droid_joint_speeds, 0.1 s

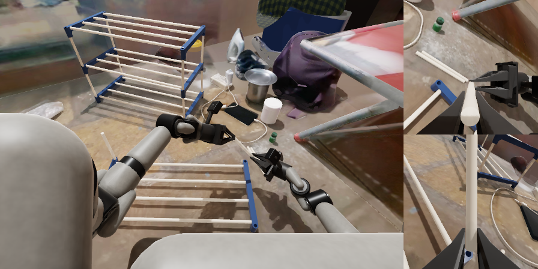R joints 10 24 -3 -80 -8 -35 -37, 530 -142 143, 67 71 -20, 72 -58 38, 12. L joints -17 19 -27 -90 38 44 -32, 552 -50 230, 24 -86 -46, -67 -48 56, 10. Torso joints 11. Base. Camera 65 60 747, 69 -1 -72, 0 -100 1

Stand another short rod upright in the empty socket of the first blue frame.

[0.00, 0.00, 0.00, 0.00, 0.00, 0.00, 0.00, 0.62, 0.00, 0.00, 0.00, 0.00, 0.00, 0.00, 0.00, 1.00, 0.000, 0.000, 0.000, 0.00]
